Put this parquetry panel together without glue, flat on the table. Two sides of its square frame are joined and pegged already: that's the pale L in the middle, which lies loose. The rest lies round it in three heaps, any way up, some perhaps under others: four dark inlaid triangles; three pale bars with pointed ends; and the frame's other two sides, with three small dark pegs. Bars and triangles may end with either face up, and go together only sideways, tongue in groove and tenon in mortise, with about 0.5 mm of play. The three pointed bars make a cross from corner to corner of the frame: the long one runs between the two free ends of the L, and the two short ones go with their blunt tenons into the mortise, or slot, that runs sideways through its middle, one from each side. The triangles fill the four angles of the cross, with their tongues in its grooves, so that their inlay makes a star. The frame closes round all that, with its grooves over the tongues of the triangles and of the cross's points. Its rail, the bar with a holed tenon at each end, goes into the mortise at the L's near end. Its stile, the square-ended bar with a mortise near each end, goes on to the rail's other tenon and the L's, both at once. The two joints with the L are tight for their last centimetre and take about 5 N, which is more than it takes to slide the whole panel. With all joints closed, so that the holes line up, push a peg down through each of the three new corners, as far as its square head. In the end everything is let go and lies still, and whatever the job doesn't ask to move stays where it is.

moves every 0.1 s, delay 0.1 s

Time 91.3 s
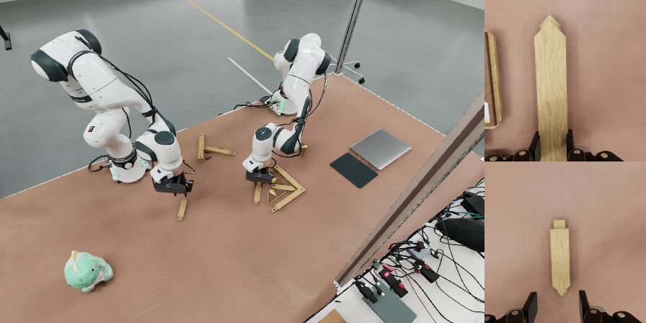C547 R431748426500600500400500508045e356600465 L522769456499600500401499515027e575640543

L500498499
hold
hold
hold
hold
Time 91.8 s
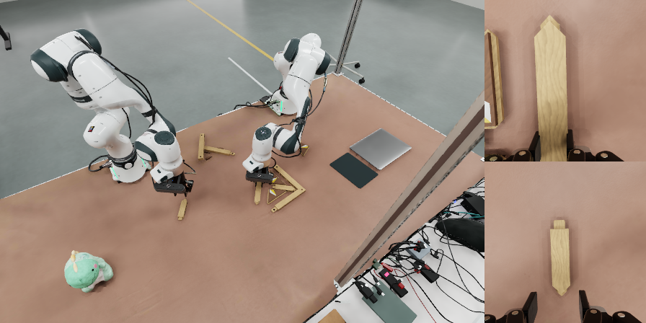C547 R431748426500600500400500508045e356600465 L522769455499600499401500514027e575640543

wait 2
L500499501501500500518
L501498501501500500518
L501497501501500500518
L501497501501500500513
L501488502
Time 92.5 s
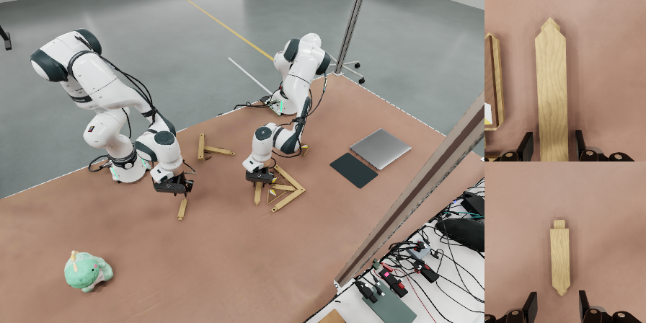C547 R431748426500600500400500508045e356600465 L522768455499600499401499514045e575639544

L501479503
L499468504501492500500
L498460506501483500500
L495468508502468501500
L493480510502457501500
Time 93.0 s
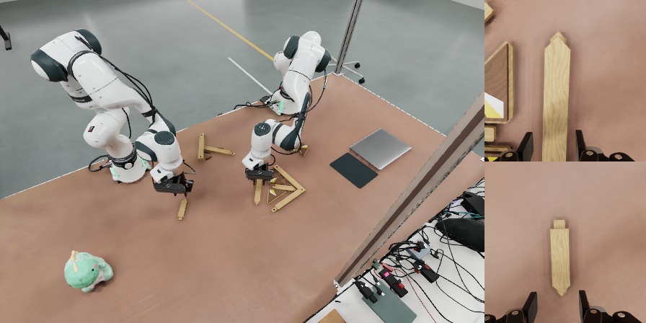C547 R431748426500600500400500508045e356600465 L521759453501600497400501499045e574637545

L491492512503450502500
L490500512503446502500
L491501512503445502500
L491500509502445502500
L491497506501445502500
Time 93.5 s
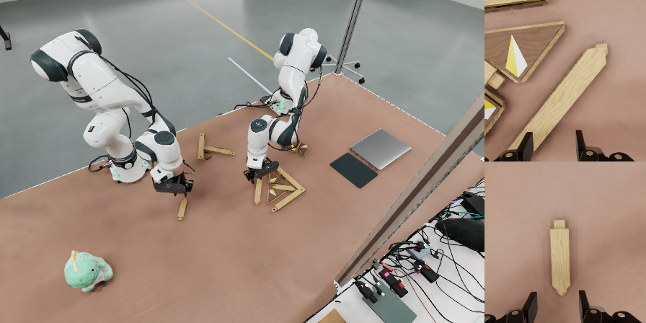C547 R431748426500600500400500508045e356600465 L517758455502600499424500435045e569634548

L490496504500445502500
L491496504500449502500
L492497504501454502500
L494502503501467502500
L497508502501479502500
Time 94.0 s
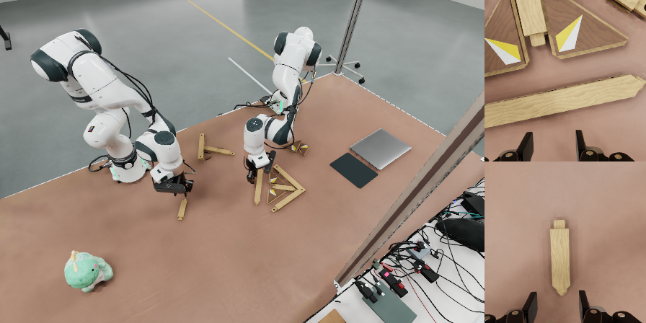C547 R431748426500600500400500508045e356600465 L514758456503600499476500403045e564633549

L498508502501488503500
L499507502501494503500
L498506502501496503500
L498505502501497503500
L497505502501498503500
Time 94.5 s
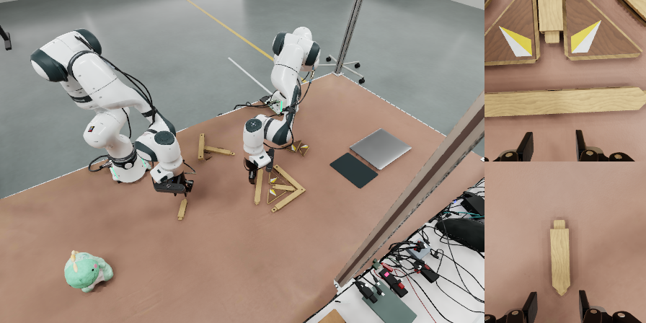C547 R431748426500600500400500508045e356600465 L515758456503600499484499401045e562634549

L497505502501498503500
L499505502
L499503502
L500502502
hold
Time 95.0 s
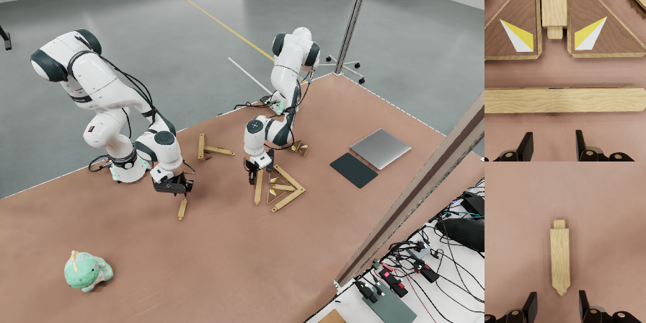C547 R431748426500600500400500508045e356600465 L514760456501600500487500401045e562634549

hold
hold
hold
hold
hold
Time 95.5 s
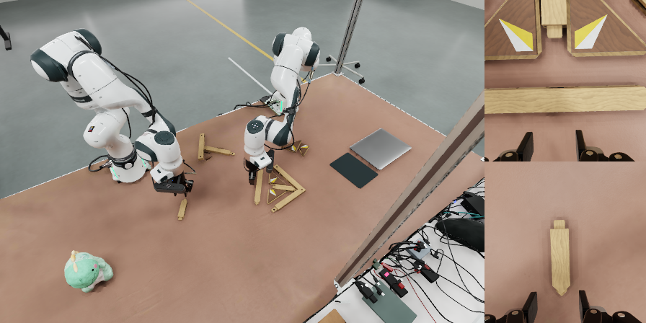C547 R431748426500600500400500508045e356600465 L514760456501600500486500401045e562634549

hold
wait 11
L500509499500500500531
L499516498500500501531
L498519497500500501530
L497522496500500501517
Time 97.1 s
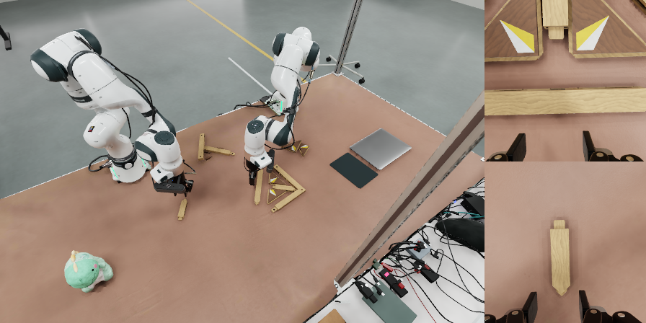C547 R431748426500600500400500508045e356600465 L514761457501600499486500401072e562634549

L497523495
L496521494
L496519494
L496514493
L497513493
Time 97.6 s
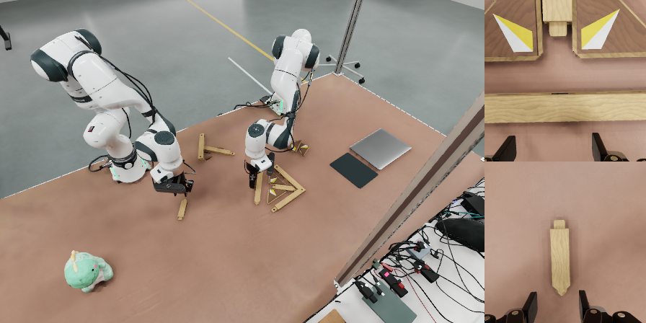C547 R431748426500600500400500508045e356600465 L514766458500600500486500401075e562636547

L497514494
L497515494
L497515494
L497513494
L497510494
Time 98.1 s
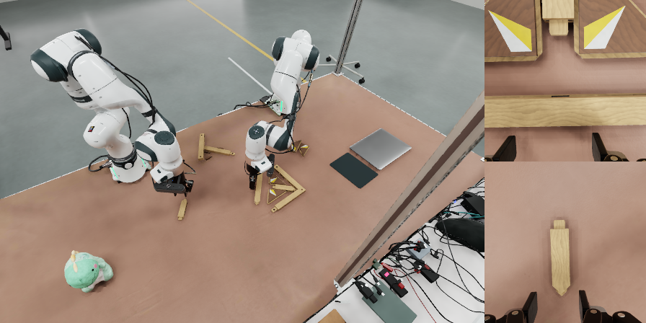C547 R431748426500600500400500508045e356600465 L515769458500600500487500401075e562638547

L496508494
L496507493
L497506493
L498505493
L499503495
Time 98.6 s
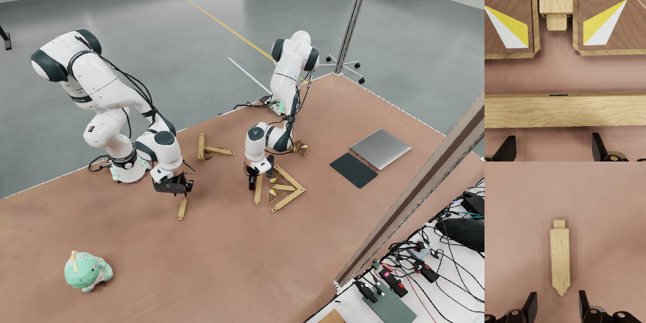C547 R431748426500600500400500508045e356600465 L514770457499600500487500401075e561639546

L500501497
L501500498
L502499500
L502498501
L502499502
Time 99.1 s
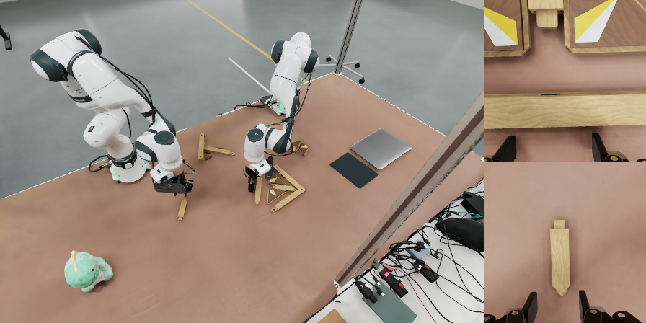C547 R431748426500600500400500508045e356600465 L513771456499600499486499401075e561640545

L502499502
L502499502
L501499502
L501499502
L501499502
L501499502
L501499502
L501498501
L501498501
L501498501
L501498501
L501498501
hold
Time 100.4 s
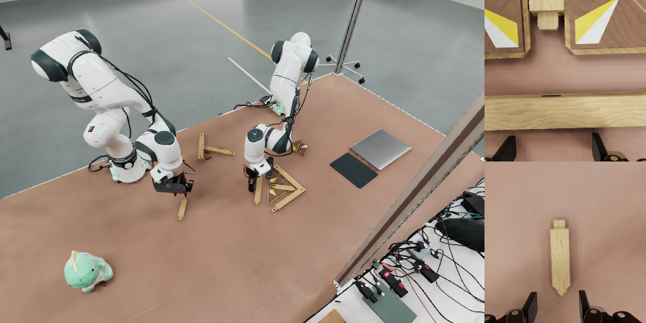C547 R431748426500600500400500508045e356600465 L514771456500600500486500401075e561640545

hold
hold
hold
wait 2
L502500501
L503500500
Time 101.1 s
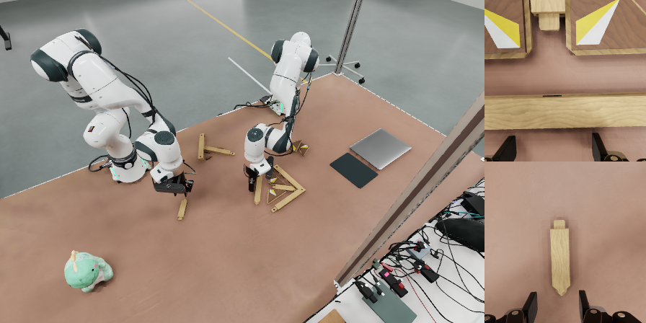C547 R431748426500600500400500508045e356600465 L514771456500600500486500401075e561640545

L504500499
L504500499
L505500499
L506500499
L508499498
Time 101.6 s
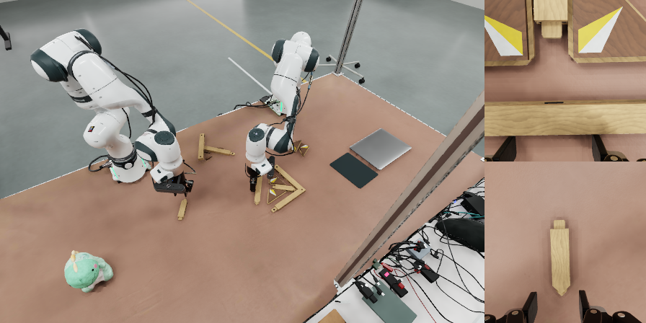C547 R431748426500600500400500508045e356600465 L516771456500600500487500401075e562639545

L511499498
L513499497
L516499497
L517499496499503501500
L516499496499503501500
